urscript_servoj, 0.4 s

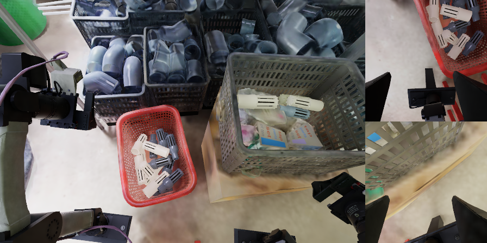R joints -48 43 63 -64 -23 -7, 166 -401 529, 73 -24 -64, -44 -88 -17, 85. L joints 11 86 111 -87 6 10, 278 349 582, 48 -2 -88, -2 -100 2, 87. Camera 55 25 1082, 46 3 -89, 11 -99 2
servoj([-0.8351, 0.7455, 1.1049, -1.1225, -0.3967, -0.1251]) # right
rq_move(5) # right
servoj([0.1835, 1.4937, 1.9316, -1.5198, 0.1091, 0.1724]) # left
rq_move(0) # left

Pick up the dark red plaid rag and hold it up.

servoj([-1.0895, 0.7799, 0.9262, -1.0119, -0.2889, 0.1940]) # right
rq_move(20) # right
